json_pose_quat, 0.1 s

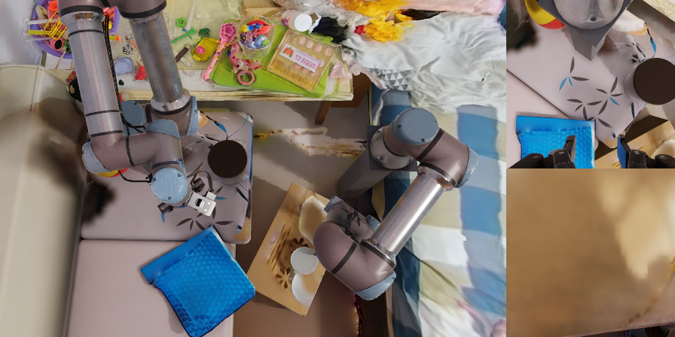R -242 -350 179, 35 -8 -93, 86 -36 35, 88. L -216 247 822, 8 4 -100, 59 -81 1, 48. Camera -435 43 2004, 26 1 -97, 2 -100 0
{"right": {"position": [-0.242, -0.350, 0.179], "rotation": [0.133, 0.815, 0.549, 0.126], "gripper": 0.088}, "left": {"position": [-0.216, 0.247, 0.822], "rotation": [0.007, -0.949, -0.311, -0.044], "gripper": 0.048}}

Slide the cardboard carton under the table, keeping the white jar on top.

{"right": {"position": [-0.237, -0.347, 0.179], "rotation": [0.132, 0.815, 0.550, 0.128]}, "left": {"rotation": [0.008, -0.949, -0.311, -0.044], "gripper": 0.049}}
